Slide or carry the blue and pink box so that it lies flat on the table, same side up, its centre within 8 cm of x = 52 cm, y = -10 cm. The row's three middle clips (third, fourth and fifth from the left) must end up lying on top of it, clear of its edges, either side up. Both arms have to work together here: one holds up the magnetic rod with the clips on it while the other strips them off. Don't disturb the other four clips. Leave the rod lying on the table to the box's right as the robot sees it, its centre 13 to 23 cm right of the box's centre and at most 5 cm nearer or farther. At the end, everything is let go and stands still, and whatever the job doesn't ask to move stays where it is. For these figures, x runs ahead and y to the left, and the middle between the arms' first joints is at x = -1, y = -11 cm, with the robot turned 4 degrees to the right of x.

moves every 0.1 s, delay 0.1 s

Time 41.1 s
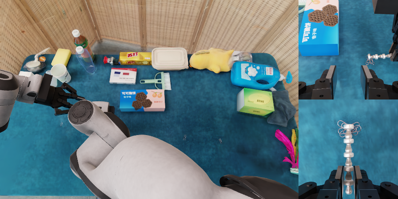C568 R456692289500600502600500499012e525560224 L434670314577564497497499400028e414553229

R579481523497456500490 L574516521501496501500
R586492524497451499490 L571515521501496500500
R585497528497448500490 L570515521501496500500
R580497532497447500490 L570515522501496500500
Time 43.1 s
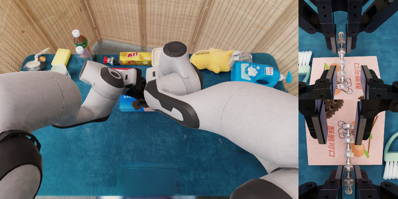C568 R518689332501600500498500600012e552564238 L506687330576565498499499400028e433566250

R501498498 L502497505501497499500
R501498499 L502498504
L500499502
hold
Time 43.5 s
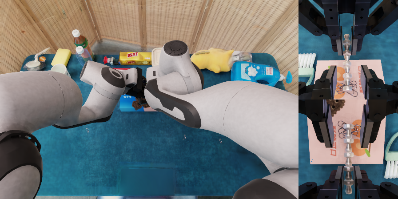C568 R518689332500600499499501600012e553564237 L507687332576564500501500400028e433566250

L498500501
hold
hold
hold
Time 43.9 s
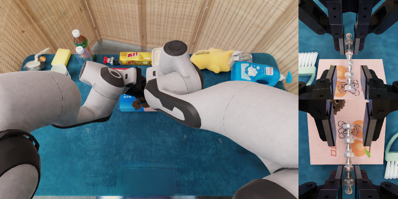C568 R518689332500600499499501600012e553564237 L506687332577564501502499400028e433566250

hold
hold
hold
hold
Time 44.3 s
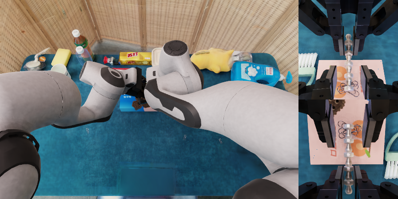C568 R518689332500600499499501600012e553564237 L506687332577564501502499400028e433566250

hold
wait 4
L500504499
L501508500
L501510500500500500493
